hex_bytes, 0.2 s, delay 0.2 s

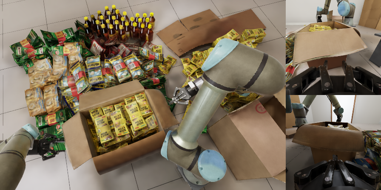R 166 1021 419, -82 38 -42, -45 0 89, 0. L -425 1020 169, 88 47 12, 14 0 -99, 47. Camera 1247, 0 91 42, 100 0 0

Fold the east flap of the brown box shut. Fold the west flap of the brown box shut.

8187FA876800800800FFF8197FB8708077FB80AFFF
